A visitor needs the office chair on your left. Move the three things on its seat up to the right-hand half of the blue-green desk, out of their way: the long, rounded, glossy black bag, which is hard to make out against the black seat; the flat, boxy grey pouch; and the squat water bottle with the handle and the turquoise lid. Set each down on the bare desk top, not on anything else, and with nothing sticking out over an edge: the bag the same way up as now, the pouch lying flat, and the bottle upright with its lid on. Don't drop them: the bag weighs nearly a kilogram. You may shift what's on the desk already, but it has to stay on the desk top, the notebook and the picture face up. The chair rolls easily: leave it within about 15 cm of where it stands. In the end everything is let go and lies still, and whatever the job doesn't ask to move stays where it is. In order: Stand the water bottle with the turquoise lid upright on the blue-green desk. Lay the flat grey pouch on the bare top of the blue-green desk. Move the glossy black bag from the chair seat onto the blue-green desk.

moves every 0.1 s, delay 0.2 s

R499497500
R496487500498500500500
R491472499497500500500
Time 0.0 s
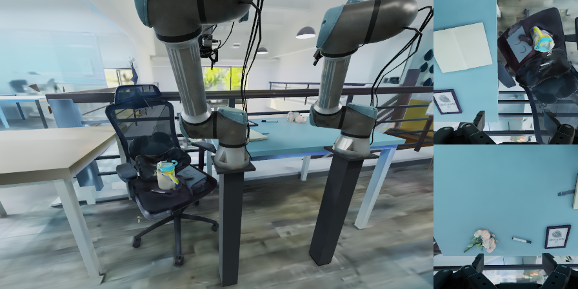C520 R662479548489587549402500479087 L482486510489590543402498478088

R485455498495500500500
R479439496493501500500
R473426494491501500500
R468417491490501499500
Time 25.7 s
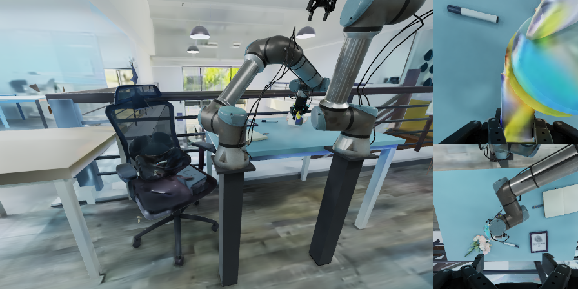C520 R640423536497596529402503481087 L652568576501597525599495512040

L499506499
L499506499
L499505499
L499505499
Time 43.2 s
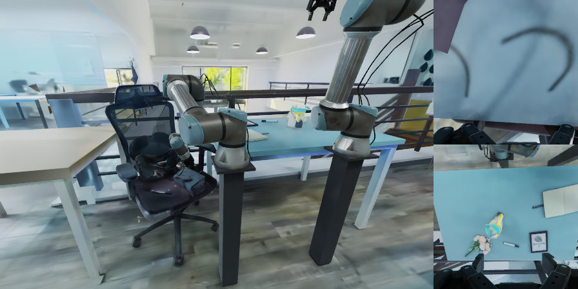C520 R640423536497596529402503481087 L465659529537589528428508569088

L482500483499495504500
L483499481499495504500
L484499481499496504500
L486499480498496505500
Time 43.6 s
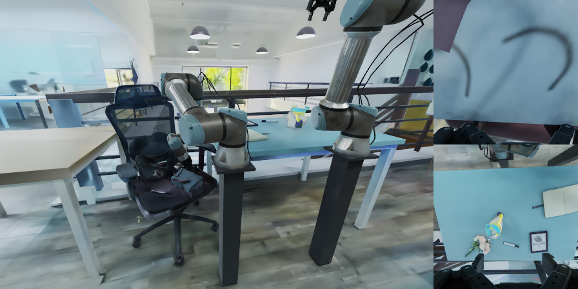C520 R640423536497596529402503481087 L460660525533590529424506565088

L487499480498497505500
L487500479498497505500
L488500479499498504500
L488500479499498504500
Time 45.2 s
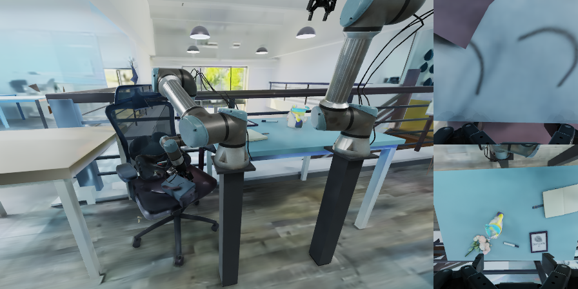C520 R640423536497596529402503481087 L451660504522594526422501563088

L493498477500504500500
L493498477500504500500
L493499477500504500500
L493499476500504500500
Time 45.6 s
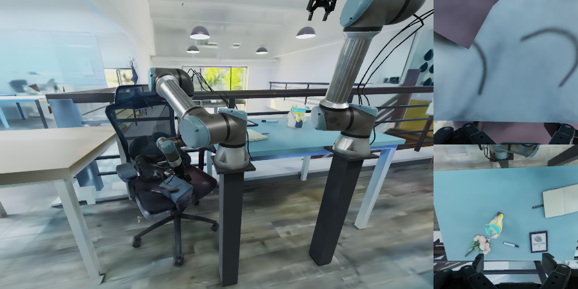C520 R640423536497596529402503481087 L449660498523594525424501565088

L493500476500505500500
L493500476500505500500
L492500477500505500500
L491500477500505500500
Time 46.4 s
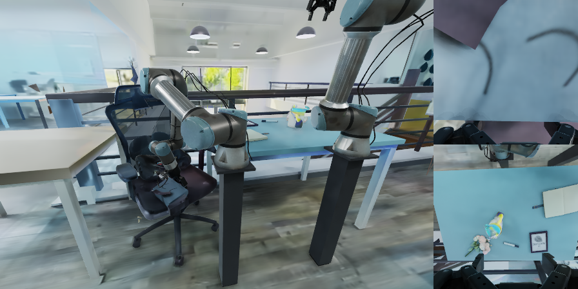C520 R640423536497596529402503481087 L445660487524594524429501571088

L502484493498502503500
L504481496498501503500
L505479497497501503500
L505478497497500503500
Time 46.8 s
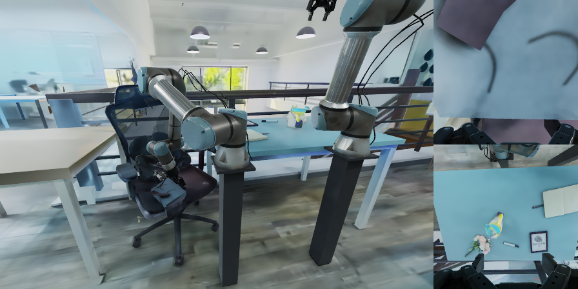C520 R640423536497596529402503481087 L444658484524595522431501573088

L505478496497500504500
L506478495497500504500
L506477495497500504500
L506477495497500504500
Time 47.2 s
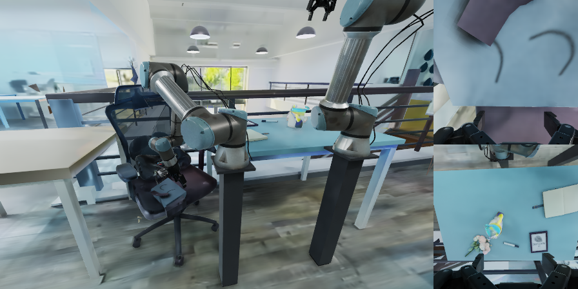C520 R640423536497596529402503481087 L445653483522596519431501573088

L505478495497500503500
L504484496498500503500
L502489498
L501493499
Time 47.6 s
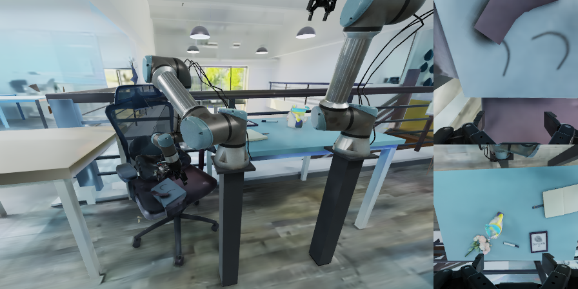C520 R640423536497596529402503481087 L447648481519597517431501573088

L500496500
L500497501
L500498501
hold
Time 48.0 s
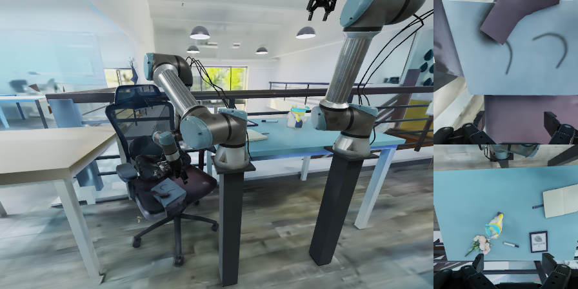C520 R640423536497596529402503481087 L447646481518597516431501573088

hold
hold
hold
hold
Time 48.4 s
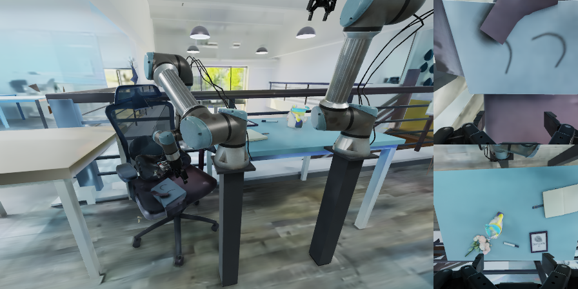C520 R640423536497596529402503481087 L447646481518597516431500573088

hold
L499500494501501502500
L498499488503502504500
L497498482504502507500
L496497479505503509500
L496496477505503510500
L496495476505503510500
L497495476505503510500
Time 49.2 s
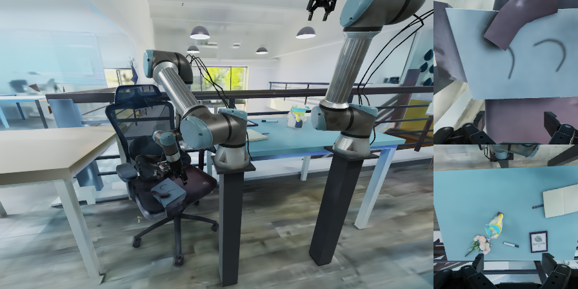C520 R640423536497596529402503481087 L447645478513597519433495574088

L497495476505503510500
L497496476505503510500
L497496476505504510500
L496496476506504510500
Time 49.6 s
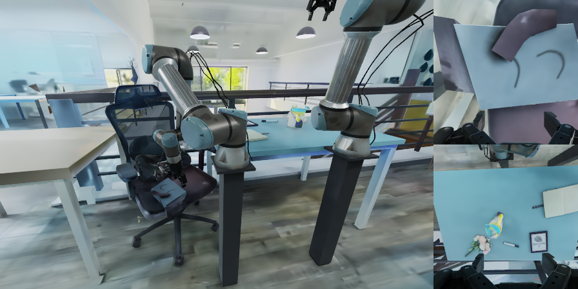C520 R640423536497596529402503481087 L446644472505597523436486575088

L496496476506504510500
L496495476506503510500
L497495476505503511500
L497495476505503511500
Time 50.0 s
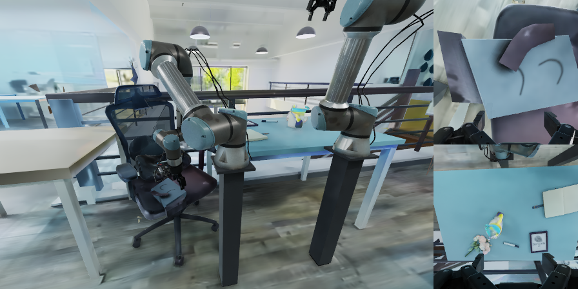C520 R640423536497596529402503481087 L445643466498596527439477576088

L497496476505503511500
L498496476505504511500
L498497475506504511500
L499497475506504511500
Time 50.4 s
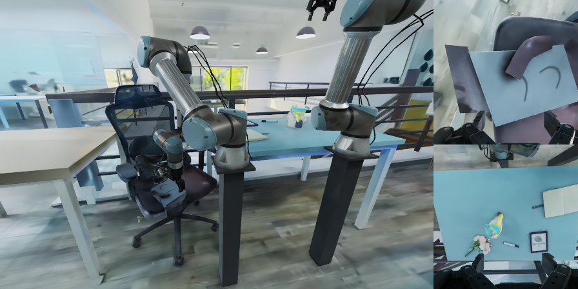C520 R640423536497596529402503481087 L444642460489594532444468577088

L500497475506504511500
L501498476507503511500
L502498476508501511500
L503499476509500511500
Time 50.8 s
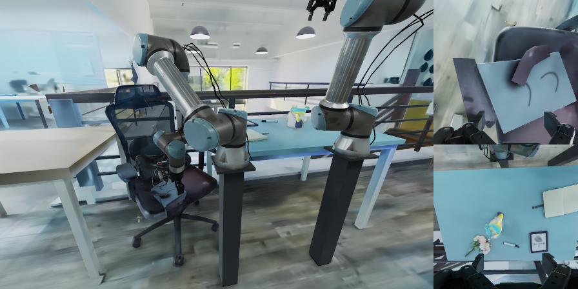C520 R640423536497596529402503481087 L444642454482591537450459576088

L504500476510500510500
L506501476511499510500
L507501476512498509500
L508501477512497509500
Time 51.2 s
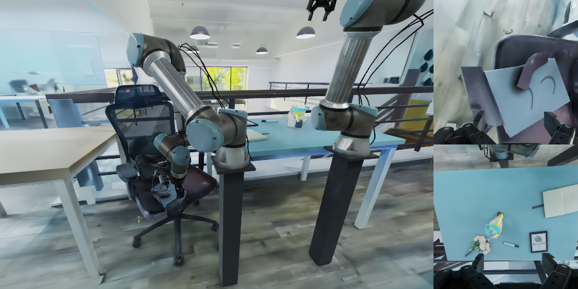C520 R640423536497596529402503481087 L444641449474586543454450573088

L509502477512496509500
L510503478513496509500
L510503478513496509500
L510504478513496509500
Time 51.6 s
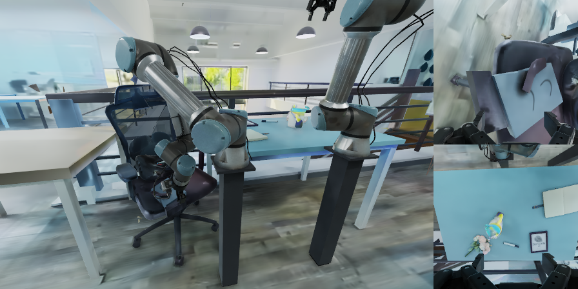C520 R640423536497596529402503481087 L446641444467579551457439567088

L511504479514496510500
L511505479515496510500
L512506479516496511500
L509505483513496509500
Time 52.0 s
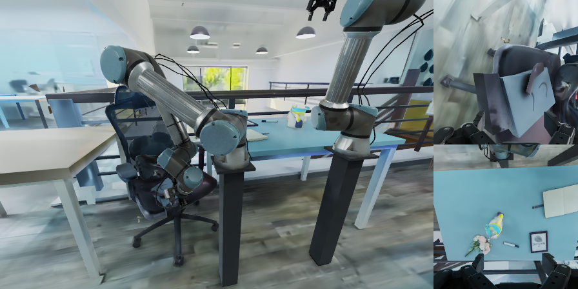C520 R640423536497596529402503481087 L448642439459570558460429558088

L508508484515496511500
L507510486517496512500
L505510489515497511500
L504512491516498512500
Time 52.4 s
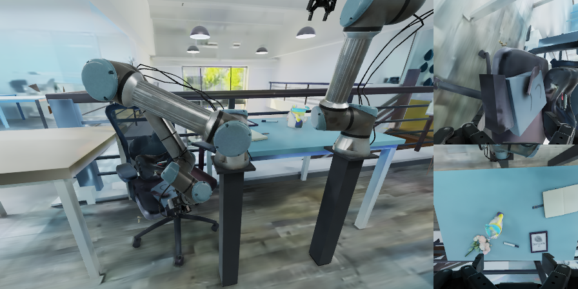C520 R640423536497596529402503481087 L450644434450557566466418545088

L502513494516498512500
L501514496516499512500
L501512497513499510500
L500512499512500509500
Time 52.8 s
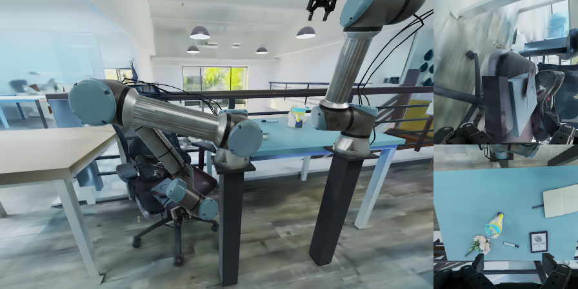C520 R640423536497596529402503481087 L451646432445544571473410535088

L500512501510500508500
L499511502510500508500
L499511502509500507500
L499510502508500507500
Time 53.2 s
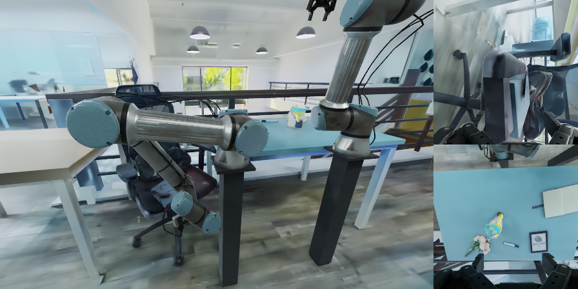C520 R640423536497596529402503481087 L450649432441532574480405525088

L499509502508500506500
L499508502506500505500
L499507502506500504500
L499507502505500504500
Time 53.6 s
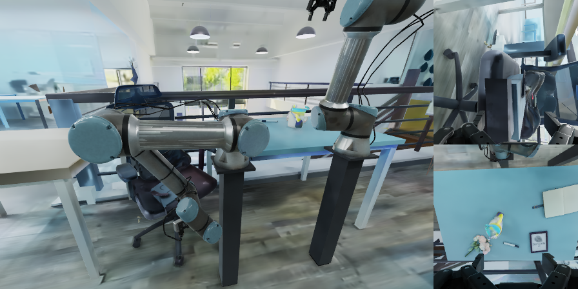C520 R640423536497596529402503481087 L450651432439522576487402517088

L499506502505500503500
L500506502505500503500
L500505502504500503500
L500505502504500503500
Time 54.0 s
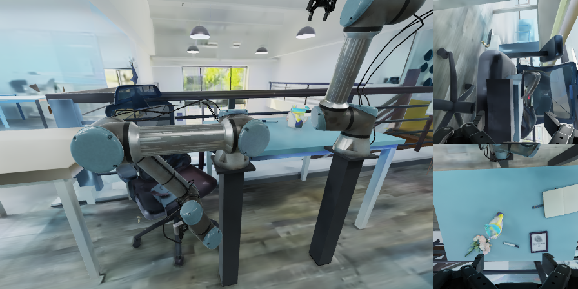C520 R640423536497596529402503481087 L449653433439517577490401513088

L500505502503500503500
L500505502503500502500
L500505502503501502500
L500504502503501502500
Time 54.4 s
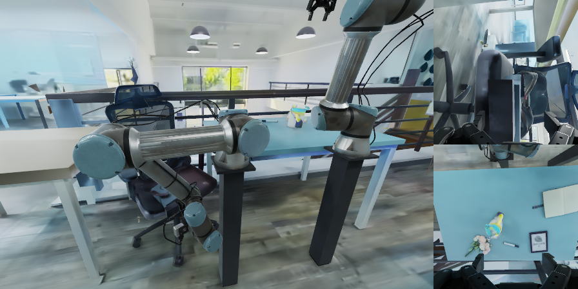C520 R640423536497596529402503481087 L449654433438513577492401510088

L500504502503501502500
L500504501503500502500
L500504501504500502500
L500505501504500502500
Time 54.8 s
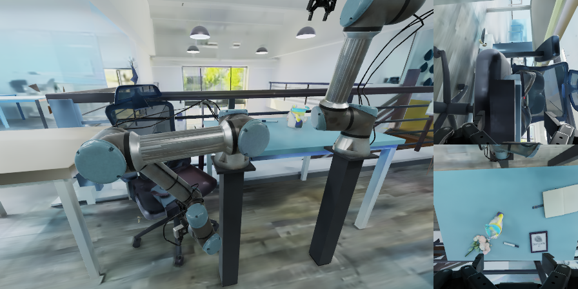C520 R640423536497596529402503481087 L448655433438510578494400508088

L500505502504500502500
L500504502503500502500
L501503501
L501502501
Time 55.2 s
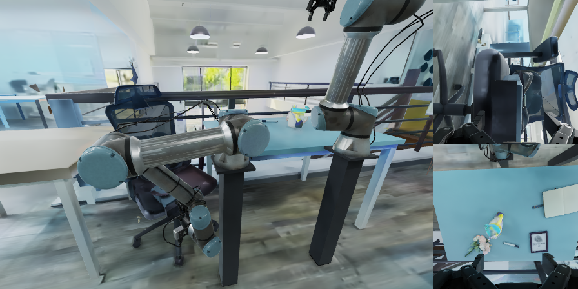C520 R640423536497596529402503481087 L448655434438506578496400505088

hold
hold
hold
hold
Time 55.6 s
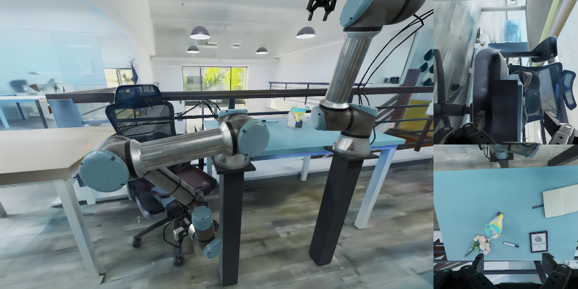C520 R640423536497596529402503481087 L448656434438505578497400504088

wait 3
L496500504
L492501509
L489501513
L488501516
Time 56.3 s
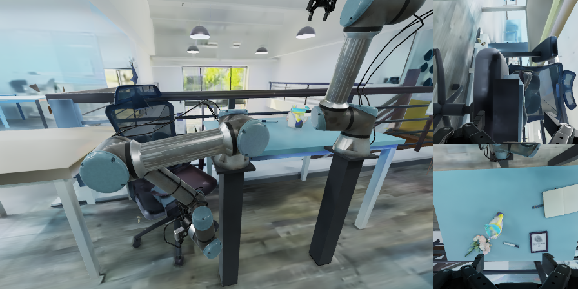C520 R640423536497596529402503481087 L448656434438505578497400504088

L489501517
L489501516
L490500515
L491500513
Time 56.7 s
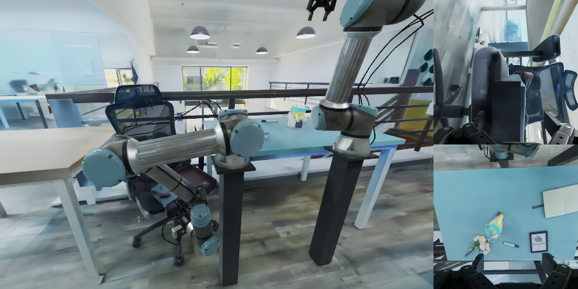C520 R640423536497596529402503481087 L445657438438505578497400504088

L492500512
L492500511
L493500510
L494500509
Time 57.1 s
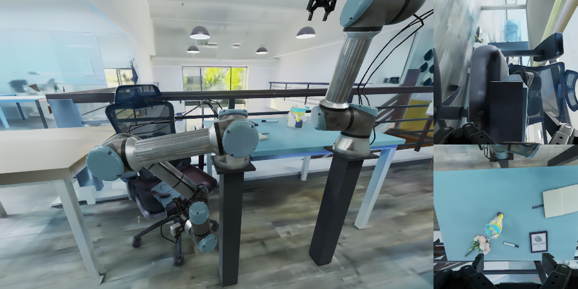C520 R640423536497596529402503481087 L443657441438505578497400504088

L494500508
L495500507
L496500506
L496500506
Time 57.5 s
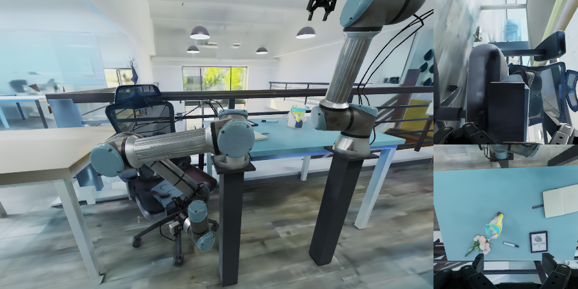C520 R640423536497596529402503481087 L441657443438505578497400504088

L497500505
L497500505
L497500504
L498500504
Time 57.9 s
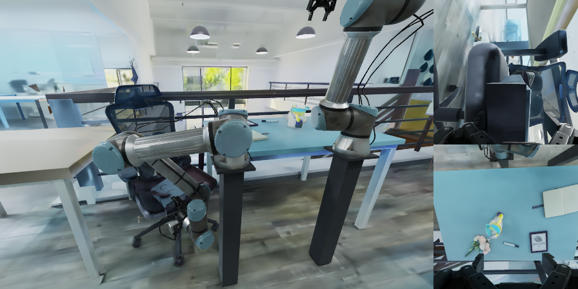C520 R640423536497596529402503481087 L440657445438505578497400504088

L498500504
L498500504
L498500503
L498500503
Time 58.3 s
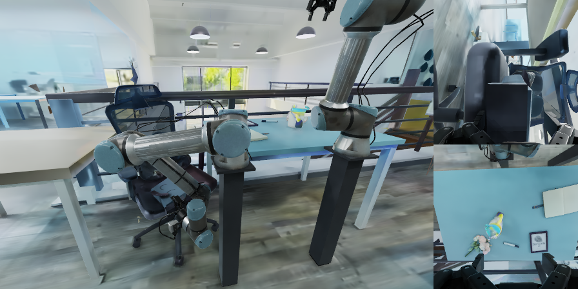C520 R640423536497596529402503481087 L439657446438505578497400504088

L498500503
L498500503
L498500503
L497500503
